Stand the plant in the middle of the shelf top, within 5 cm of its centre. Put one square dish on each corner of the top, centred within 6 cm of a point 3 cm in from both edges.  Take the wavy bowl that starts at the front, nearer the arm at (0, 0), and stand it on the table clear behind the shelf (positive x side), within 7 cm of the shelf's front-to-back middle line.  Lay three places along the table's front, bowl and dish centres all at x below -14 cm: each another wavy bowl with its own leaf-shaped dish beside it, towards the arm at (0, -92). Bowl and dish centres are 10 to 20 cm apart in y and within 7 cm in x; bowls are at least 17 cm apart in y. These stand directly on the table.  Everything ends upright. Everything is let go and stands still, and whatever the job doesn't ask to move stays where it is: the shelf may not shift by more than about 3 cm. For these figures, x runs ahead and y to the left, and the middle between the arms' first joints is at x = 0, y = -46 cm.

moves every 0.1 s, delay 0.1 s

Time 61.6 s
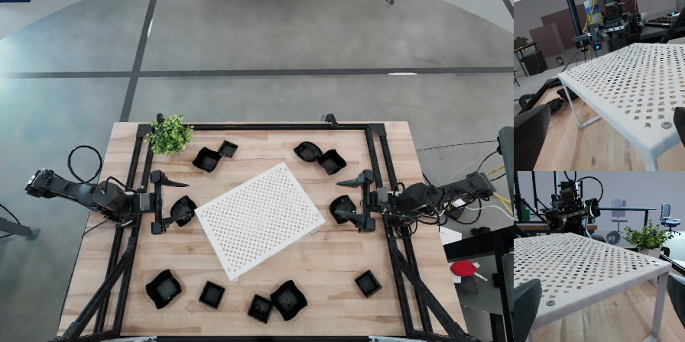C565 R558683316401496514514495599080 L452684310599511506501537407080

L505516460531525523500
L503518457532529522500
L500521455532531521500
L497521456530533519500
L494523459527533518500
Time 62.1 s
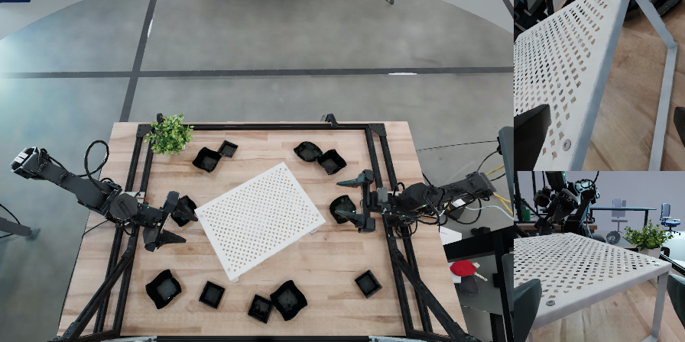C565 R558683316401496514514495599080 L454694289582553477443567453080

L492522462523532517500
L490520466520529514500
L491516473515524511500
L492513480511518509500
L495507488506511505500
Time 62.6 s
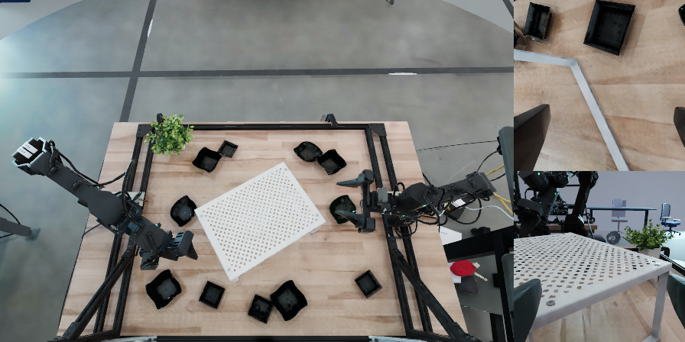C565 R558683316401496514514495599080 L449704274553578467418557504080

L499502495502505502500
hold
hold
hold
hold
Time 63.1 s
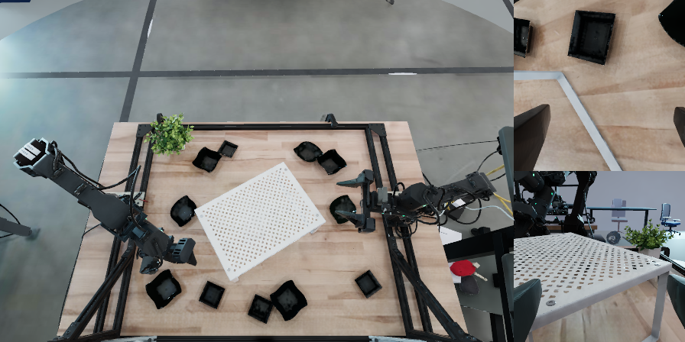C565 R558683316401496514514495599080 L449705272548581467417554512080

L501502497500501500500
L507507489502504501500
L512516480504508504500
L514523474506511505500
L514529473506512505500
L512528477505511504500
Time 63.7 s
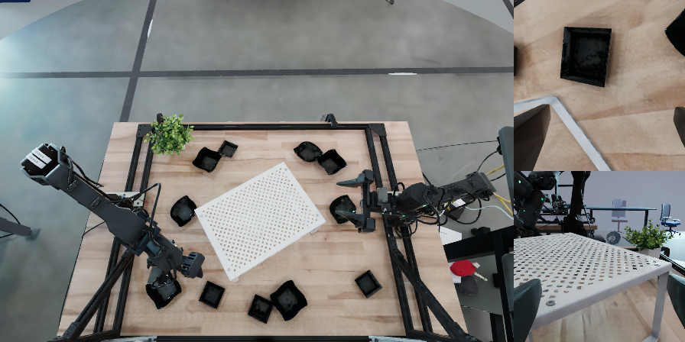C565 R558683316401496514514495599080 L454714262538586467416547527080

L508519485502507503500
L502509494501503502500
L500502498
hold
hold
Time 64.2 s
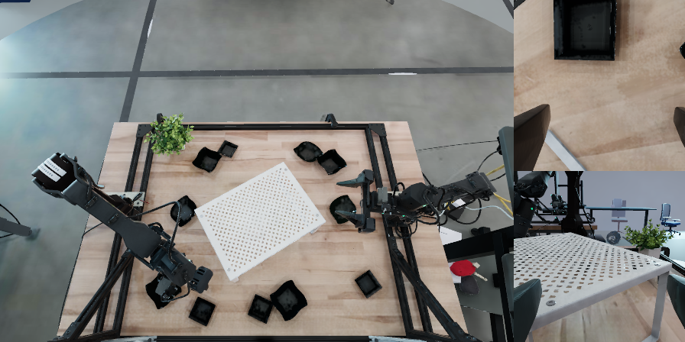C565 R558683316401496514514495599080 L455719259533588466417544533080

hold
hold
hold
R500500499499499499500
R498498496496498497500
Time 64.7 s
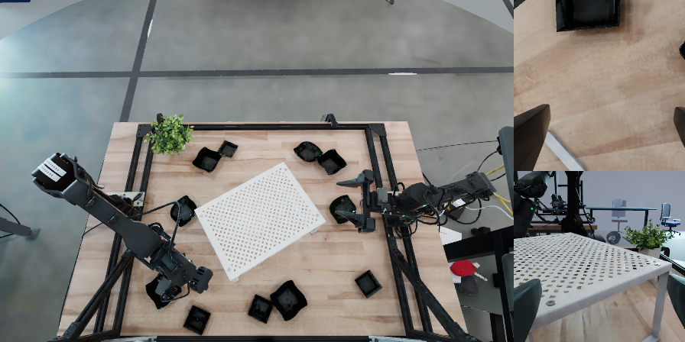C565 R558683316401496513514495599080 L455719259533588466417544533080

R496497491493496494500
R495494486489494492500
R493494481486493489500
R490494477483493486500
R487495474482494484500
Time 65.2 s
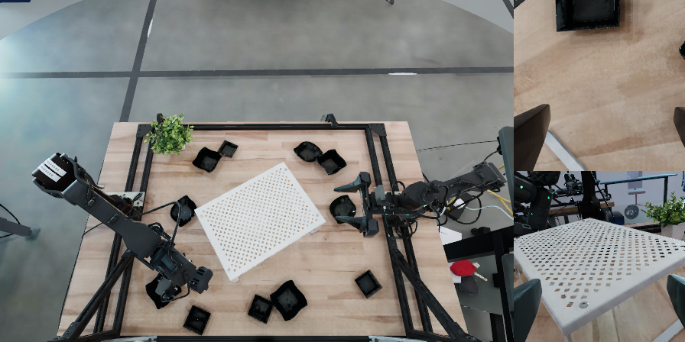C565 R555680308401514503505514599080 L455719259533588466417544533080

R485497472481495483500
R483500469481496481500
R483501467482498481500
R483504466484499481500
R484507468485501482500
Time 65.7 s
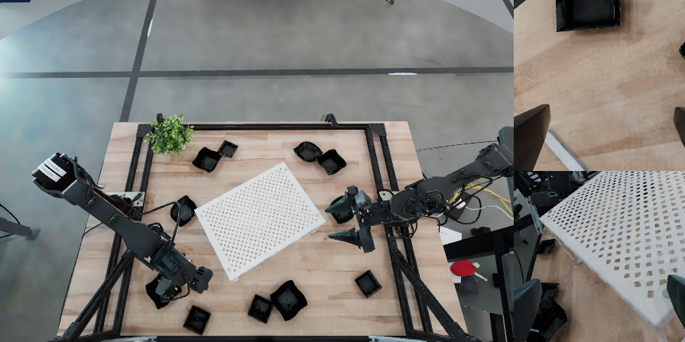C565 R548680295410542490508540592080 L455719259533588466417544533080

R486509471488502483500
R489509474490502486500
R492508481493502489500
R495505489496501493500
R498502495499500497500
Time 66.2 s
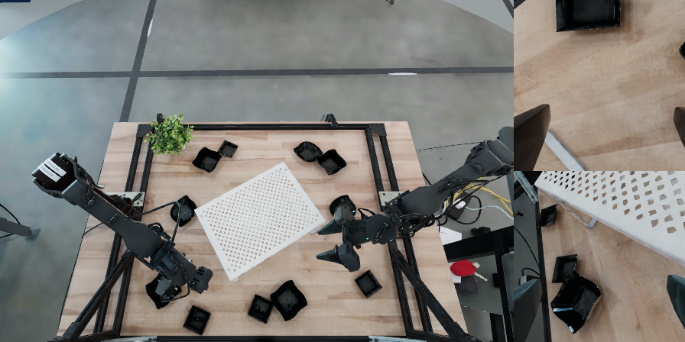C565 R542685282423562484523551583080 L455719259533588466417544533080

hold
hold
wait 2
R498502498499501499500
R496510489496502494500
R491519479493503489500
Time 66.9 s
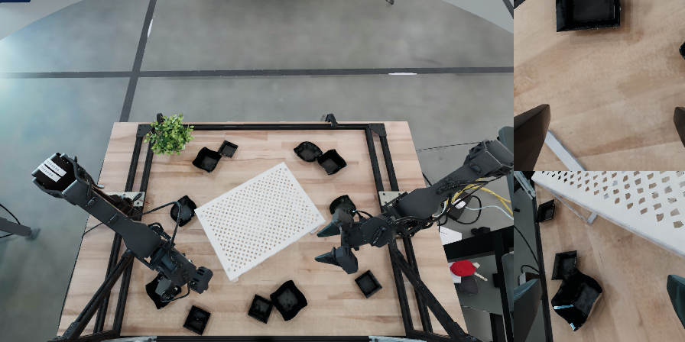C565 R541687280425564484526551582080 L455719259533588466417544533080

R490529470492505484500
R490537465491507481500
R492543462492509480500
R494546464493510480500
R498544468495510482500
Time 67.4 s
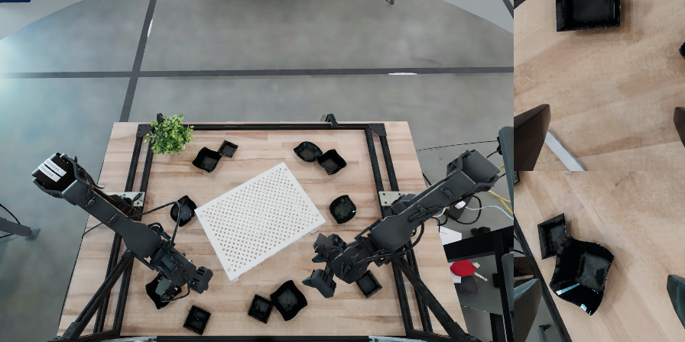C565 R537706264446583483553549570080 L455719259533588466417544533080

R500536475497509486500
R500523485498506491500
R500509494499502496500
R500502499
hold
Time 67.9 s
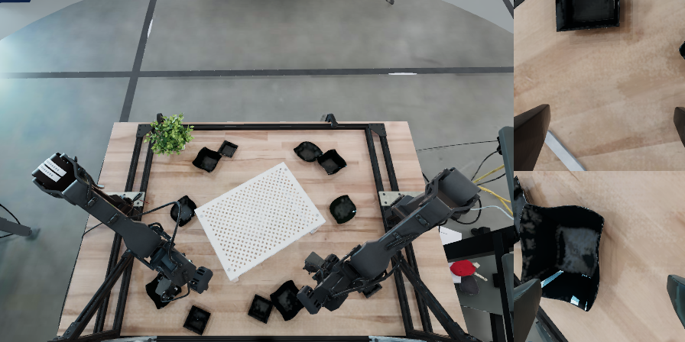C565 R537716257457589485565542563080 L455719259533588466417544533080

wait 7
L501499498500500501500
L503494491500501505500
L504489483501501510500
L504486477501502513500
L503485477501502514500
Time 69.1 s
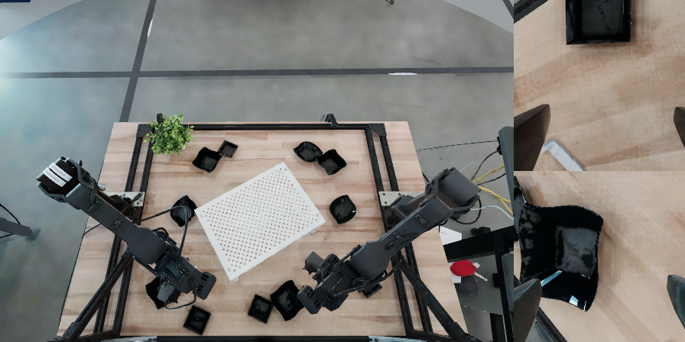C565 R537716257457589485565542563080 L457715253523592467413534535080

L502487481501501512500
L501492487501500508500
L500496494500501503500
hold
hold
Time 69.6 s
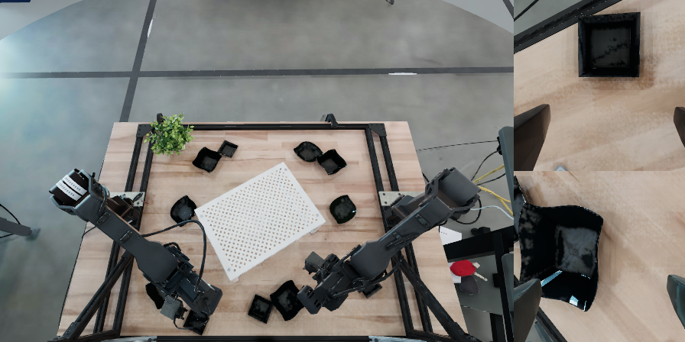C565 R537716257457589485565542563080 L458712247511594467410523536080

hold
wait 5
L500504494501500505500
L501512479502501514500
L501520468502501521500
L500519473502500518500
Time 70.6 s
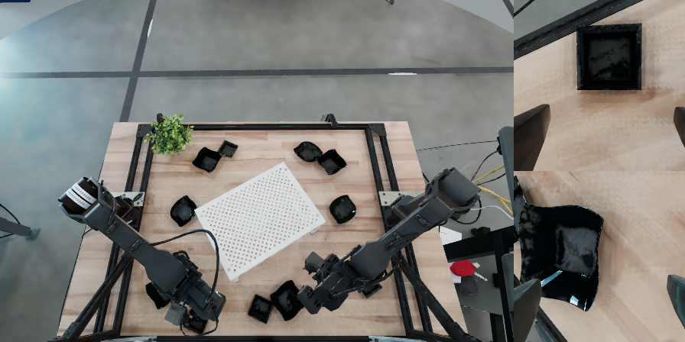C565 R537716257457589485565542563080 L458716241495595469408508537080

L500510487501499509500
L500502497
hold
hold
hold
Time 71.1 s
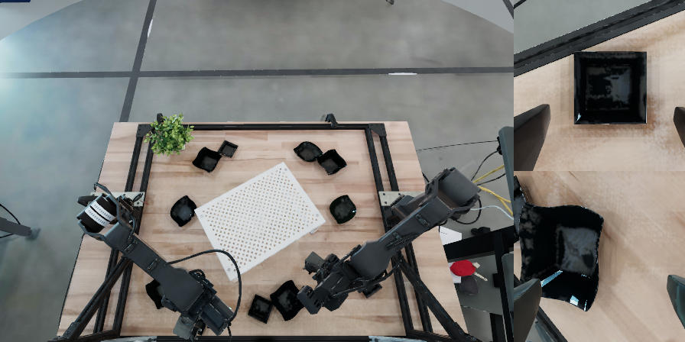C565 R537716257457589485565542563080 L458719237488595470407500537080

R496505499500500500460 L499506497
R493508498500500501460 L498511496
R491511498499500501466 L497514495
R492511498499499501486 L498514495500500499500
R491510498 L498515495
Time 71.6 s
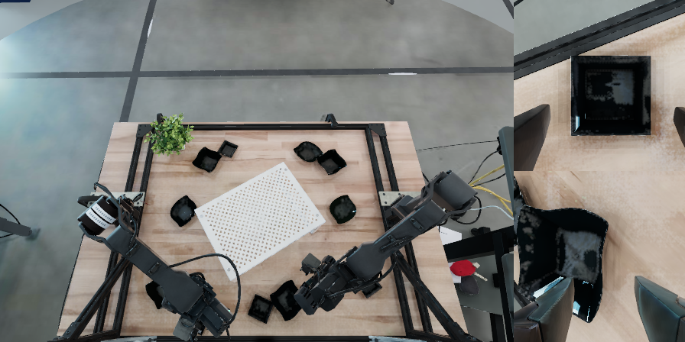C565 R534720257456588484564544563034 L457724236488595470407500536080

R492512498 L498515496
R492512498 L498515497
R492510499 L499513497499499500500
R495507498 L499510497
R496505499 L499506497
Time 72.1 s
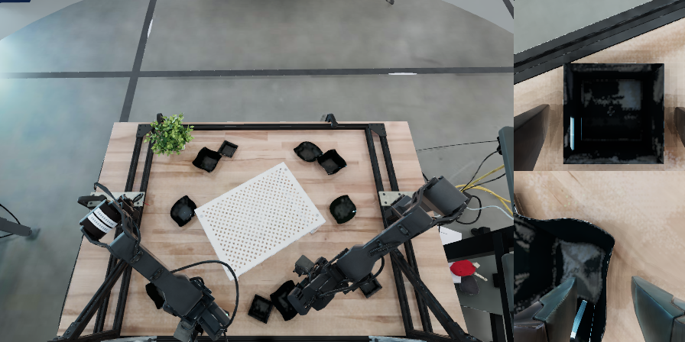C565 R531725256456588484564544563034 L456730234489594469407501536080

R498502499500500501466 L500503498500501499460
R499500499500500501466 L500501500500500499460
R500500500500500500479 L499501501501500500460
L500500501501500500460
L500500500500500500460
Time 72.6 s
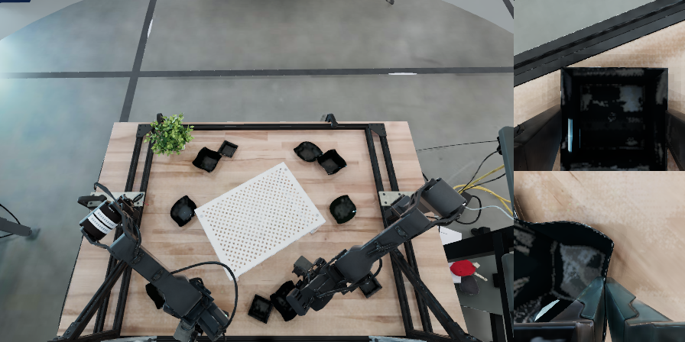C565 R530725256455588484564544563001 L456731233490594469407502536061

L501500500500500500460
R500494500 L500495500
R500488500 L500488500
R500484500 L500484500
R500483500 L501484500
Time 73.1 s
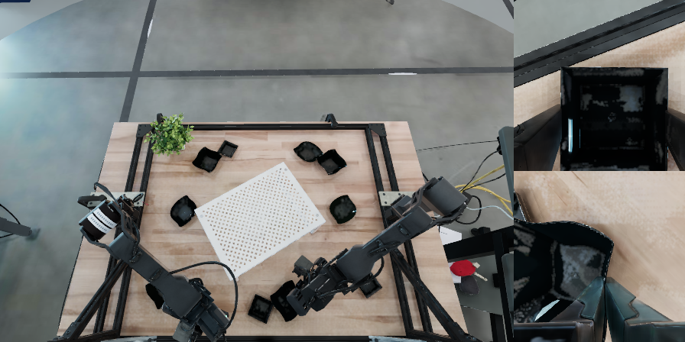C565 R530722256456588484564544563001 L456727233489595469407501536061

R500484500 L501485501
R500485501 L500485500
R499485501 L500484500
R500485500 L500484500
R500490500 L500489500
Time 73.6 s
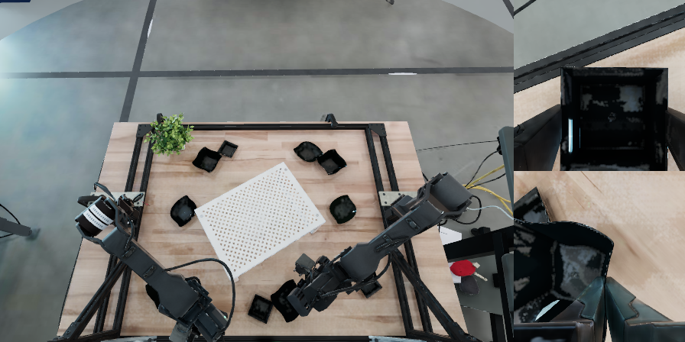C565 R530715256456588484564544563001 L456720233489595469407501536061

R500495500 L501496500
hold
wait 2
L506491505500496500490
L518470518500487500490
L530444536500476499490
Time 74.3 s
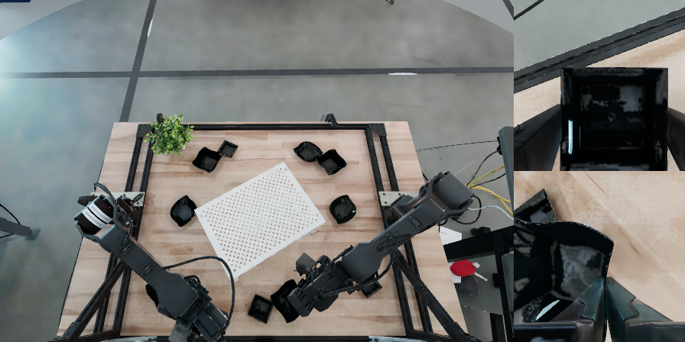C565 R530713256456588484564544563001 L458716235491595469405501532061

L532428552500468500490
L525426560500466500490
L514436555500471500490
L505458538500481500490
L500482516500492500490
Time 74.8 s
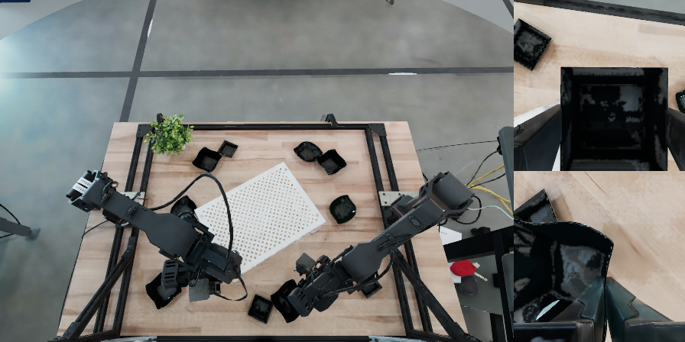C565 R530713256456588484564544563001 L470682261508595469402502480061

L500497503
hold
hold
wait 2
L519497512500490500490
L552494537499471500490
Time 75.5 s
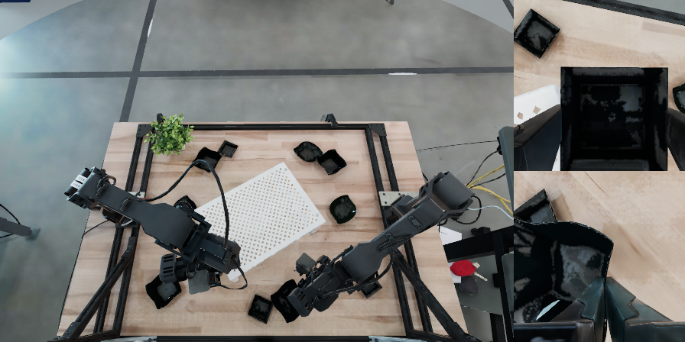C565 R530713256456588484564544563001 L472681262509595469403502476061

L559494547498466500490
L533497529499481500490
L507500506500496500490
L498500498
hold
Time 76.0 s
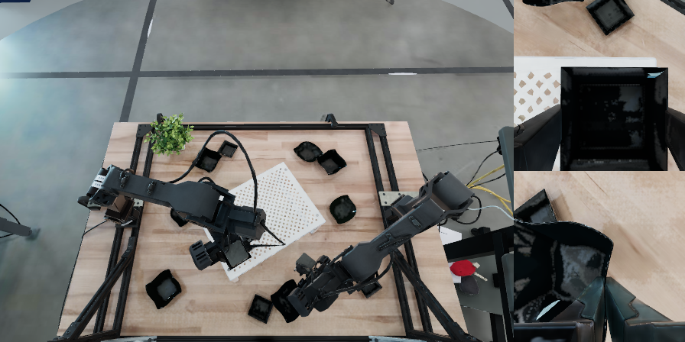C565 R530713256456588484564544563001 L487680275518594473415501448061

hold
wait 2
R508500497
R529500493500503499499
R554501491500506498499
R568502494499508498499
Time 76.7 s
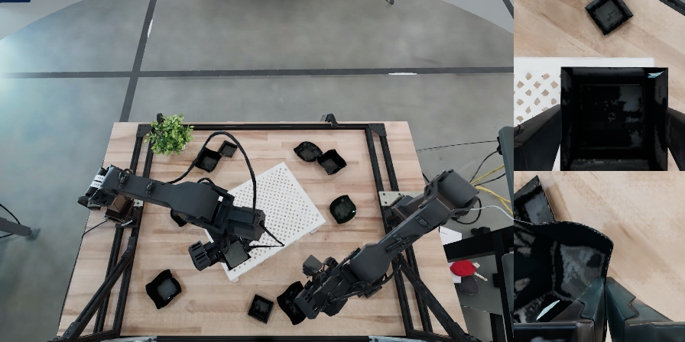C565 R538713254456588485565543562001 L487680275518594473415502448061

R568503500499508500499
R557504505499507501499
R536503506500505501499
R514501504
R502500501
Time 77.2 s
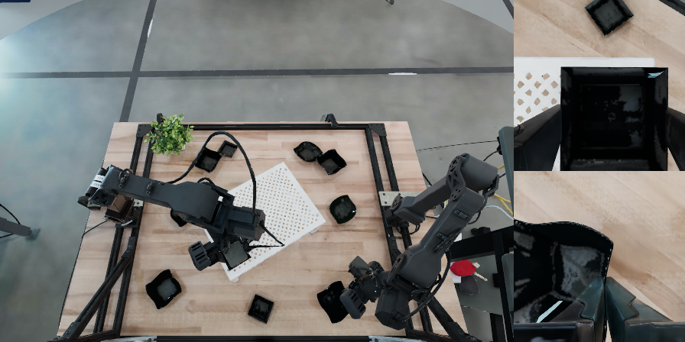C565 R564713254454588489572544554001 L487680275518594473415502448061

hold
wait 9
R500506500 L501506500
R500512500 L501511500
R500516500 L501516500
R500516500 L500515501
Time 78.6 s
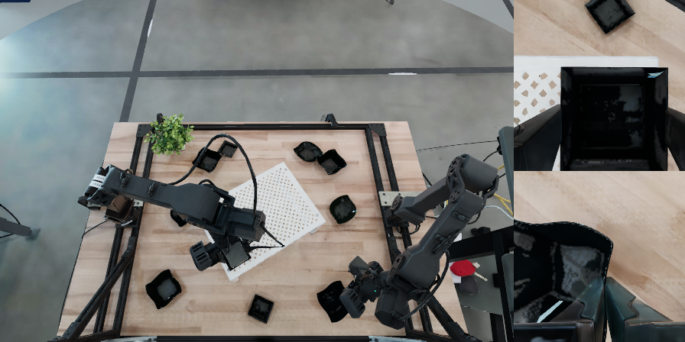C565 R564716254454588489572544554001 L487683275518594473415502448061

R500515500 L500514501
R501515500 L500514500
R500515500 L500515500
R500511500 L501510500
R500506500 L500505500
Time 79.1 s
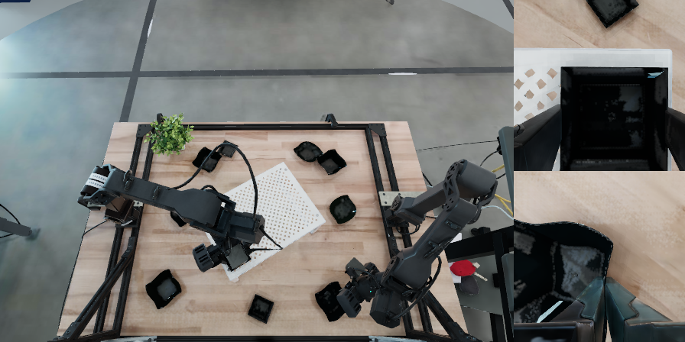C565 R564724254454588489572544554001 L487691275518594473415502448061

R500505500 L500504500
R500504501500500500533 L500503501500500500519
R501501501500500500533 L500501500500500500519
R501500501500500500524 L500500500500500500517
R500500500500500500506
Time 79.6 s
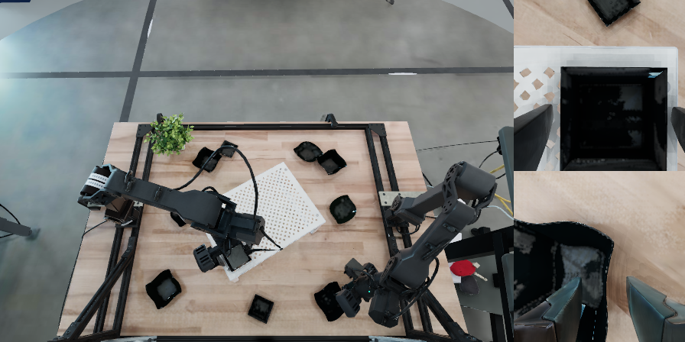C565 R564725254454588489572544554032 L487692275518594473415502448079

hold
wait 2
R504495501 L499494502
R506489502 L497488504
R507487502 L497485505
R507487501 L497486504
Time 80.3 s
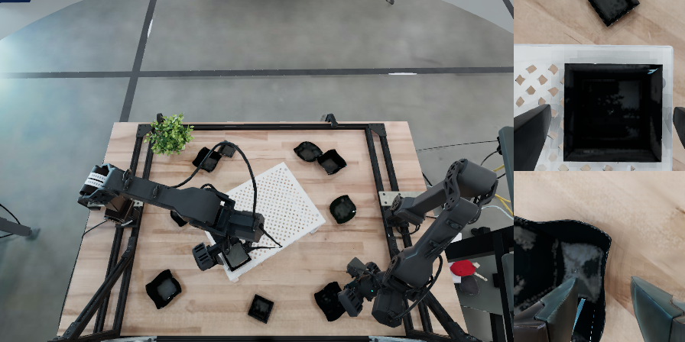C565 R566722255454588489572544554033 L486688276519594473415502448079

R507487502 L497487504
R507487503 L497486505
R507487502 L497486505
R505492501 L498491503
R503493501500500500486 L498494502500500500460
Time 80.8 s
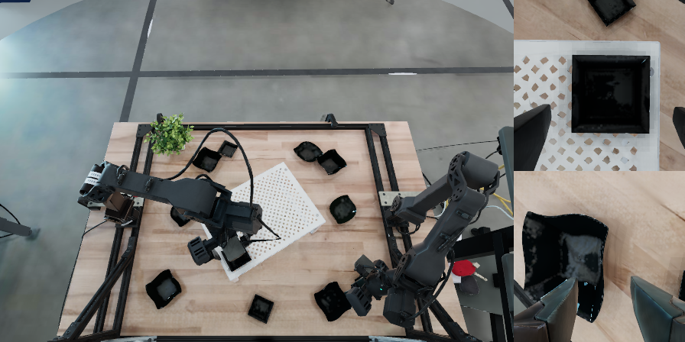C565 R569717255454588489572544554033 L485682278519594473415502448079

R503494502500500500486 L498494502500500500460
R502495501499500500491 L498495502500500500461
R501498500 L500498501500500500481
L500500500500500501492
hold
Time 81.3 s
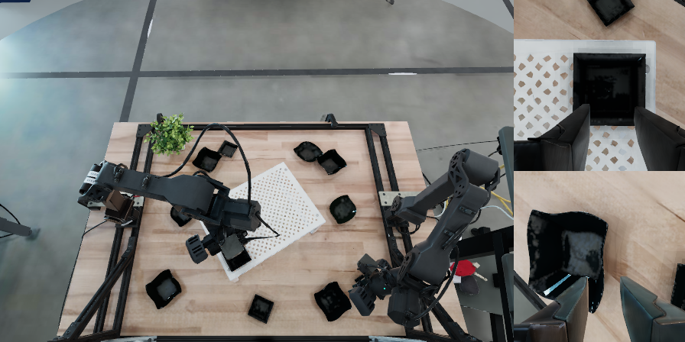C565 R570714256454588489571544554020 L485680278519594473415502448029

hold
hold
hold
L499501501
L494502501502499500500
L487505502503498501500
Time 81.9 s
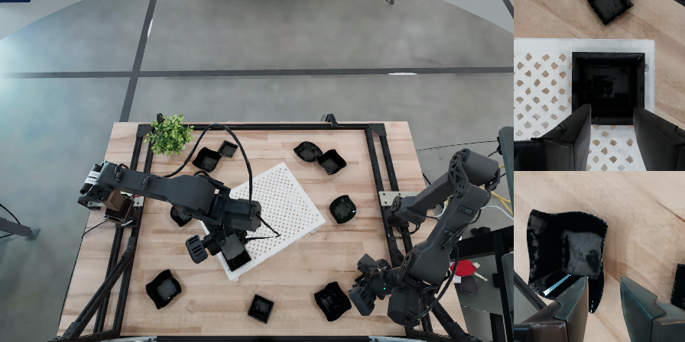C565 R570714256454588489572544554020 L484680279518595473415501448028

L480507503505497501500
L474510505506496502500
L470512508507495502500
L465515510508494502500
L461518513510493501500
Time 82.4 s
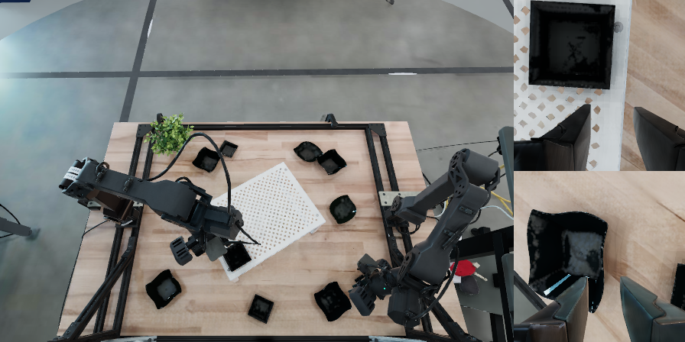C565 R570714256454588489572544554020 L472685281517597483418504443028

L459521516510493500500
L458523519511493499500
L457525521511493499500
L458528523511494499500
L460530526510494498500
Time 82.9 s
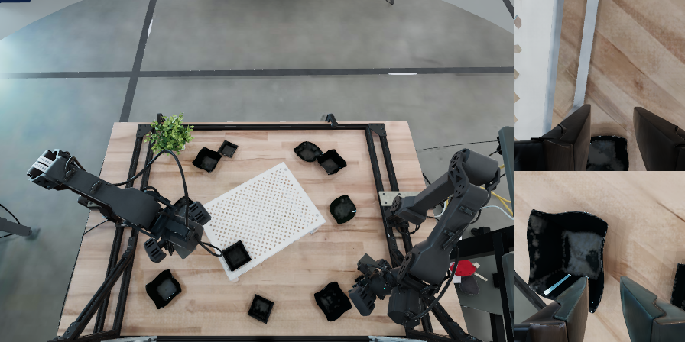C565 R570714256454588489572544554020 L449697291518598506425518436028

L463530526510494497500
L466529526509494496500
L470528525508495496500
L474526523507495496500
L479523520507496496500
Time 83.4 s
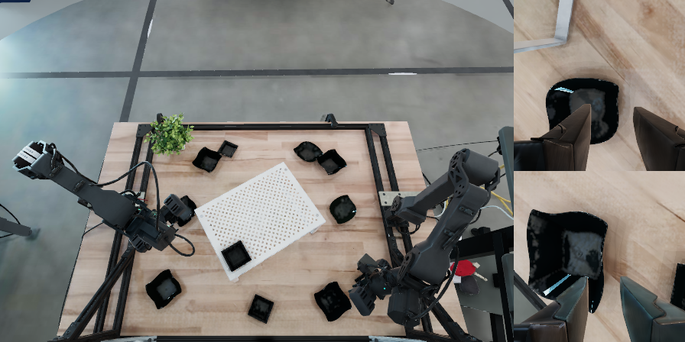C565 R570714256454588489572544554020 L433711304523595522433532433028

L483519517505497496500
L487515513504498498500
L493509508
L497503503
hold
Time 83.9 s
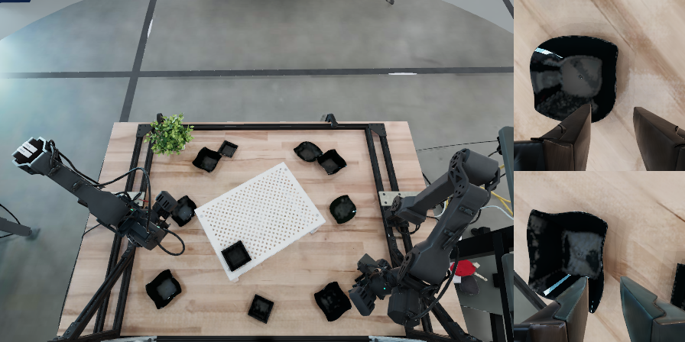C565 R570714256454588489572544554020 L427716309526592528436538433028

hold
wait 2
R494499497498504499500
R478497487493512498500
R455494476485522497500
R434496471479530497500
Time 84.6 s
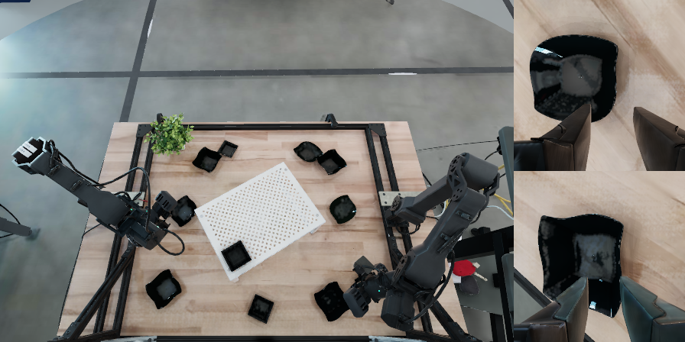C565 R561714251454588488580547538020 L427716309526592528436538433028

R418498472475535497500
R411503481475535497500
R414506491477532497500
R429507498481525498500
R455506501488516499500
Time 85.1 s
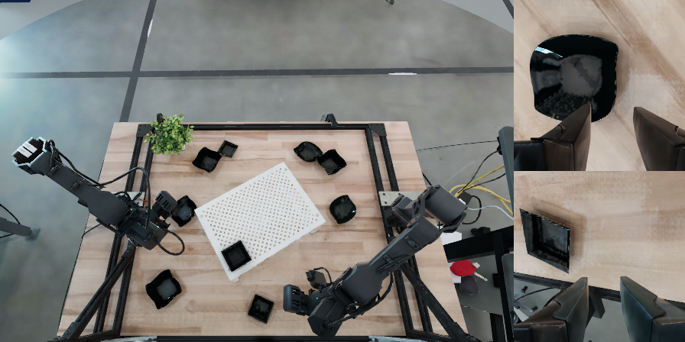C565 R521716243449584482584544470020 L427716309526592528436538433028

R482503501495507500500
R496501500
hold
hold
hold
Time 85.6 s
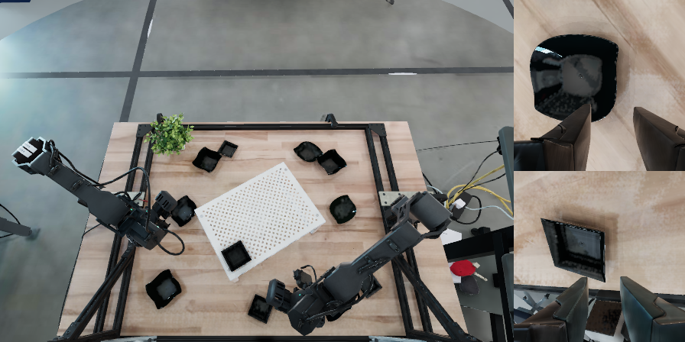C565 R517718243448584481583543463020 L427716309526592528436538433028

hold
R497505499 L502506501
R494510498 L505511503
R491511497 L505513504
R491512498 L505513503500501499500
R494508499 L502509502
R495508499 L503508502
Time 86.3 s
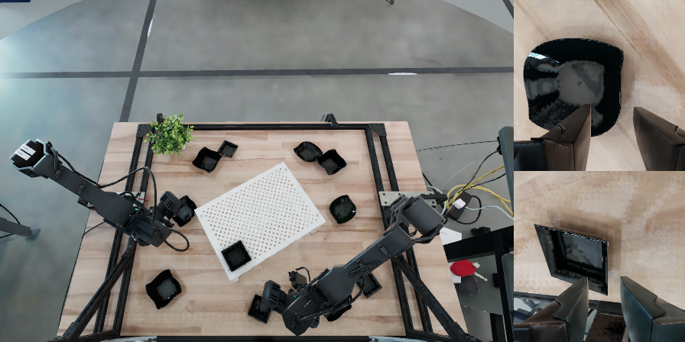C565 R514722242448584481583543463020 L429722310527592528437539433028

R493510498 L504511503
R492512497 L505513503
R492512498500499500500 L504514503
R495508499 L502509502
R497504498 L501505502
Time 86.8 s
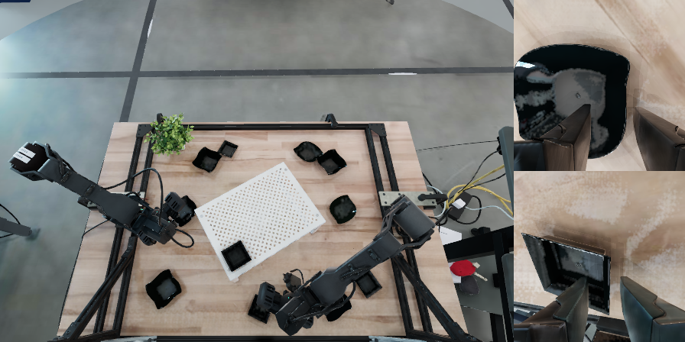C565 R510728241449584481583543464020 L431727312527592528437539433028

R497503498 L502504501
R498502499500500500480 L501503501500500500472
R500500499500500500480 L500501500500500500472
R500499499499500500491 L500500500500500500484
hold
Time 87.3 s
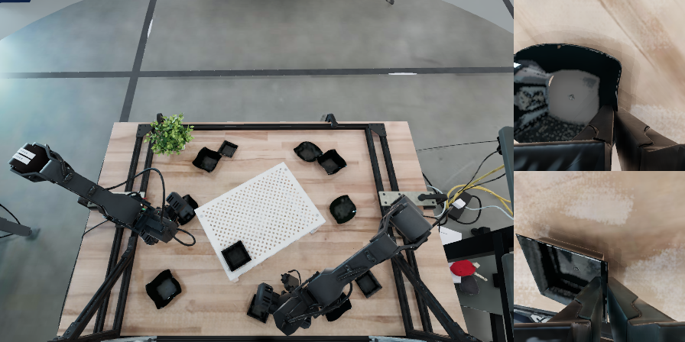C565 R509729241448584481583543464003 L431728312527592528437539433003

hold
hold
R501495501 L499495500
R501488500 L499489500
R501484500 L500484499
R500484500 L500485499
